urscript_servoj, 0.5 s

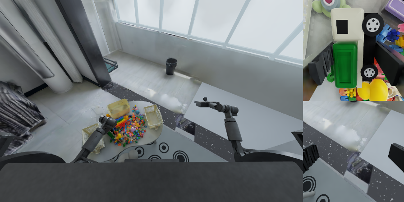R joints 108 -69 -71 -76 14 53 -9, 714 -493 223, 74 3 -67, 1 -100 -3, 96. L joints 71 98 -94 -65 24 84 -65, 479 412 48, 7 13 -99, 73 -68 -4, 49. Torso joints 12. Base. Camera 62 -2 1029, 64 0 -77, 0 -100 0
servoj([1.8858, -1.2112, -1.2343, -1.3347, 0.2398, 0.9179, -0.1587]) # right
rq_move(0) # right
servoj([1.2409, 1.7049, -1.6393, -1.1397, 0.4171, 1.4742, -1.1401]) # left
rq_move(124) # left
set_torso([0.012])
set_base([0.000, 0.000, 0.0000])

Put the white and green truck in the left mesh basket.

servoj([1.2709, 1.7194, -1.5758, -1.5346, 0.3829, 1.8235, -0.9976]) # left
rq_move(165) # left
set_base([0.000, 0.000, -0.0016])
